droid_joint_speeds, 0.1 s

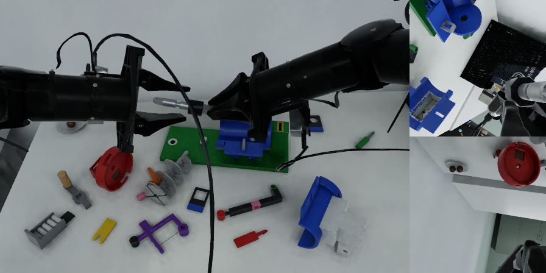R joints 23 107 -75 71 46 67, 377 18 203, 21 83 -51, -97 13 -19, 11. L joints -6 96 -59 -84 52 2, 370 76 225, 38 -82 -43, 50 -21 84, 36. Camera -12 20 547, 69 4 -72, 0 -100 -5

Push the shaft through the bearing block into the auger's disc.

[0.00, 0.00, 0.00, 0.00, 0.00, 0.00, 1.00, 0.03, -0.01, 0.00, 0.02, 0.02, 0.00, 0.63]
